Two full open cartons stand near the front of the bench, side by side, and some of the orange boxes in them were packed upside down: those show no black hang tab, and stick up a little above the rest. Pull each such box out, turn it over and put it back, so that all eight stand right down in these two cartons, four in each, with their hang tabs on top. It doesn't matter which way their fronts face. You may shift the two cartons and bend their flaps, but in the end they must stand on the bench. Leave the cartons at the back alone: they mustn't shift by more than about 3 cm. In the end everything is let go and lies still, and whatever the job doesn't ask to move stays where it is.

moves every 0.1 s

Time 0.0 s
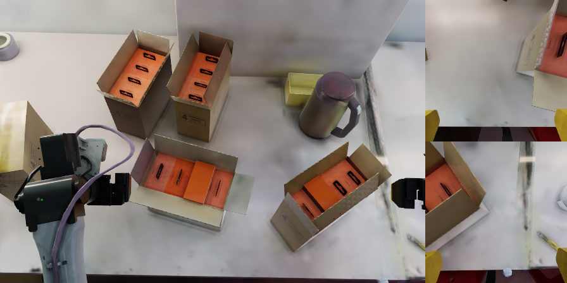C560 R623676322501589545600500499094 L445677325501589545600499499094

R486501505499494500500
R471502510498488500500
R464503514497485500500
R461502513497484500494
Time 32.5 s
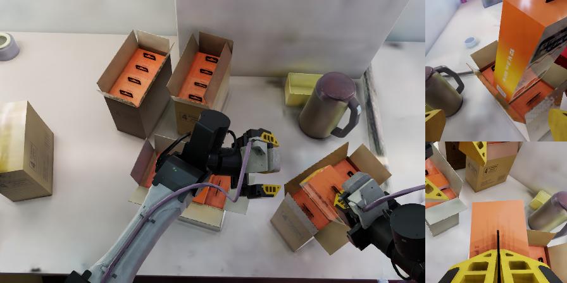C560 R567651311465553578578470555001 L543661330594533509500525403084

R504500503501503499499 L500497499
R504500503 L501497499
R502499502 L500497499
L500497500
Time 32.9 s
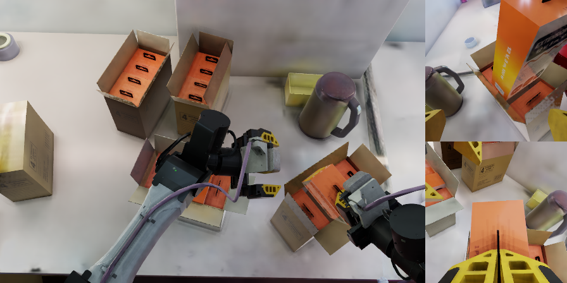C560 R568651312467552579579469553001 L543661330594533509500525403084

L500497500
L501498499
hold
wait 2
R499500499503500497499
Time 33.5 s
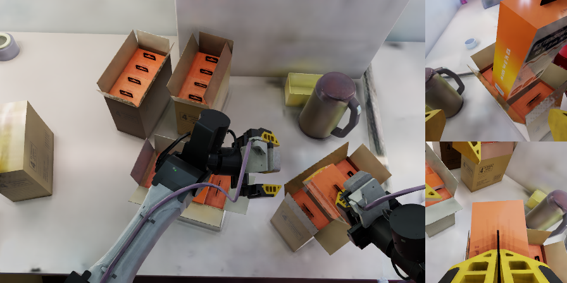C560 R568651312468552579579469553001 L543661330594533509500526403084

R498499498506500495499
R499508499505500495499
R500518500504500496499
R503522500502500497499
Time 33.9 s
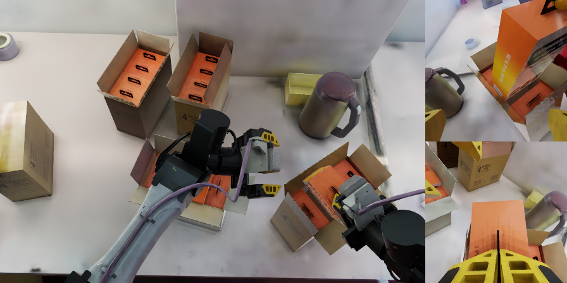C560 R568653312469550581579465551001 L543661330594533509500526403084

R502519500
R500510500
R500505500
R501502498
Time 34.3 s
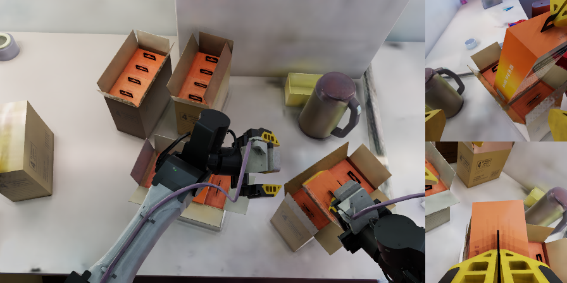C560 R568659312470551581578465551001 L543661330594533509500526403084

R503501495
R506501491
R509501486
R509502487
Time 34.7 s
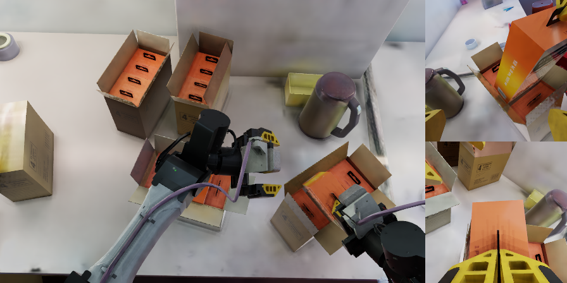C560 R569657309468548582578465551001 L543661330594533509500526403084

R510505489500502497499
R508511493499503496499
R506515495498503496499
R506517497498502496499
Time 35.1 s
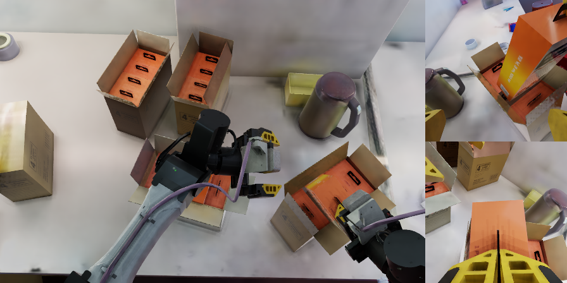C560 R570657308469547583579464550001 L543661330594533509500526403084

R506517497498501497499
R505517498498501496499
R504518499497501496499
R501517504494502494499
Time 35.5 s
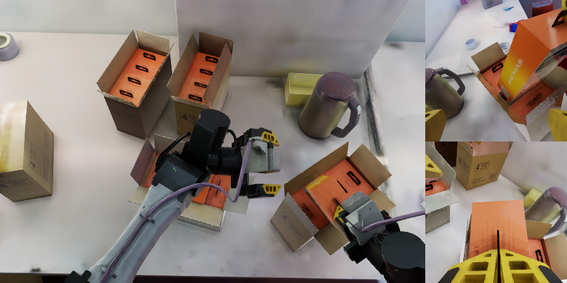C560 R570659308470547583580465549001 L543661330594533509500526403084

R499516508490504492499
R494515510488504491499
R492514510487503490499
R491513503489501492499 L495505501496494503500
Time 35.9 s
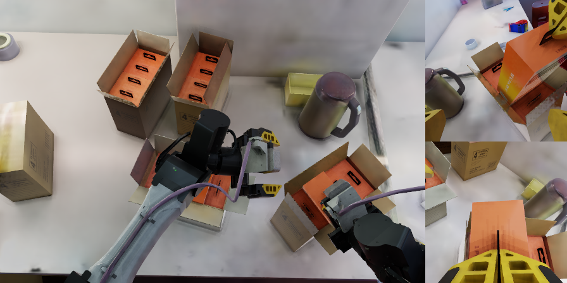C560 R566663313478556580579463548001 L543661330594533509500526403084

R493509497491501495499 L491509503492488505500
R496507493494500498499 L486512504488482507500
R497509492495500498499 L481511502486478508500
R500513492496499498499 L478507500487476508500
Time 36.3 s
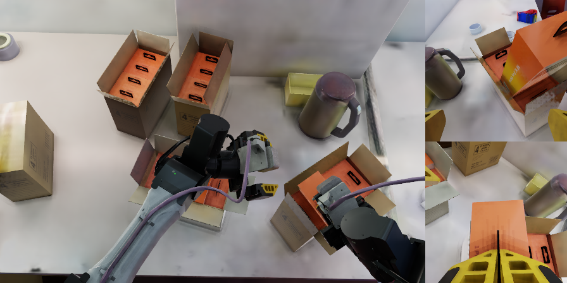C560 R564663313479559578580464549001 L540666332590540517512517402084

R501515494496499498499 L476507500487475508500
R509519501493498502499 L474510501486475508500
R515520505491497506499 L472514501486474508500
R522521511486495511499 L470516501486473508500
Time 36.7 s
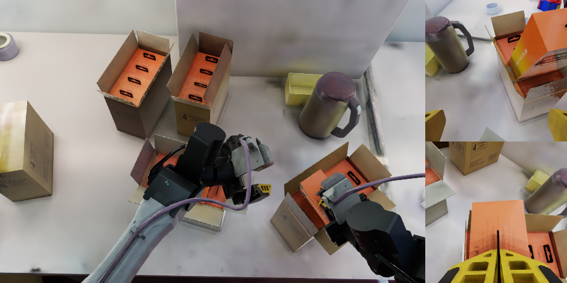C560 R568666316478560577583470547001 L534669332582548531531507405084

R522522512484492513499 L469515499487473508500
R519527513482490514499 L467512499488472507500
R516533514481489514499 L465511499489472507500
R512540512482489513500 L463512498489471507500
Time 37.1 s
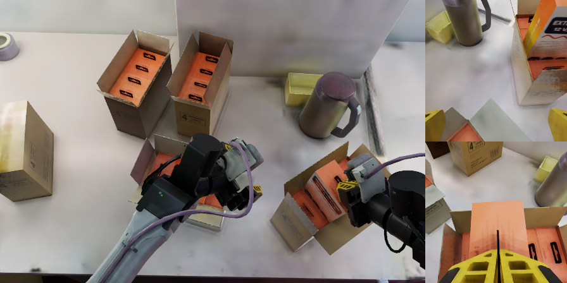C560 R578669324467564569587492549001 L527673332570557543552500415084

R510545510484490512500 L462512498490471506500
R503552502488491507500 L461512497491470506500
R497553497492491504500 L459512496492470506500
R494552493495492501500 L457510495493470506500
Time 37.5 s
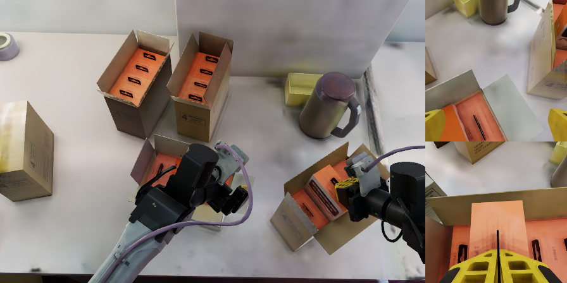C560 R580685328460569561585503552001 L518677331555565553571496430084

R497547492498494501500 L456510494494470505500
R497543492499496502500 L454509494496469505500
R498541493499496502500 L453508493496469505500
R497536494499496502499 L452507492498469505500
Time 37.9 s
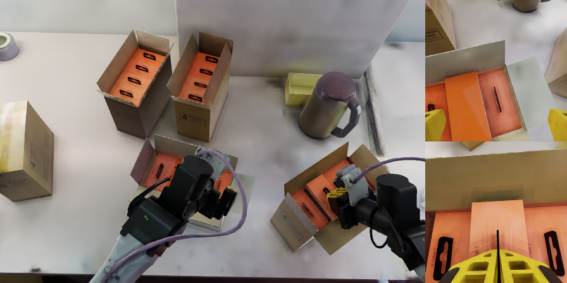C560 R581699328459569560584503554001 L507680329538569561587496450084

R497531493498496502499 L451506492499469505500
R497519493499497502499 L462504493499476505500
R497509493499497502499 L473501495500483504500
R497503493499497502525 L482500498500489503500
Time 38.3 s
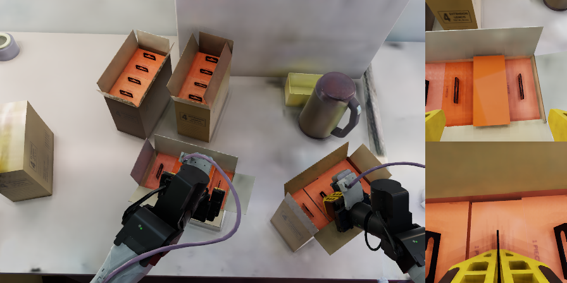C560 R581704328459569560584503554004 L499681328524571566594498467084

R497503493498497502525 L487499498501493502500
R498489490498497501523 L488498497501494502500
R500480486495497500506 L489498497501495502500
R500474485495497500500 L491498497501496502500
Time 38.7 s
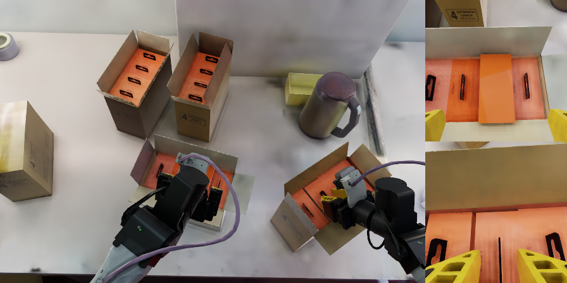C560 R581700329459566563584502554030 L497681328521571567596499471084

R505471478495497499527 L494499498
R509477470492497498527 L497500499
R511481465490497497515
R507490469490496497500
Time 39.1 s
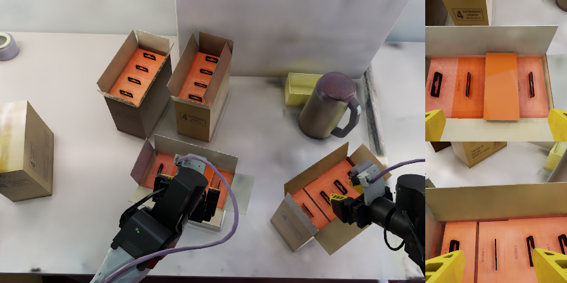C560 R584683326460563567585498553056 L496681327519571568596501473084

R505497470489496497528
R505502471489496497528
R505500473489496498515
R504499475491496499500
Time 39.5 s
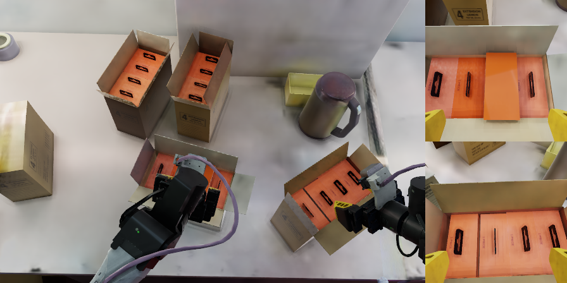C560 R586679322462565566585497553083 L496681327519571568596501473084

R502500477491496499500
R500504479491496499500
R499504480491496500500
R500504481492496500500
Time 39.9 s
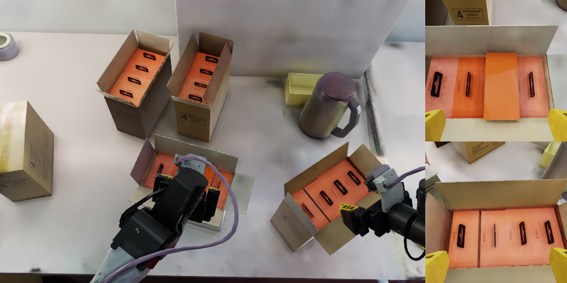C560 R588676319462566565585496553083 L496681327519571568596501473084

R500503482492496500500
R499503482493496500500
R497505483493496500500
R497508485492496501500
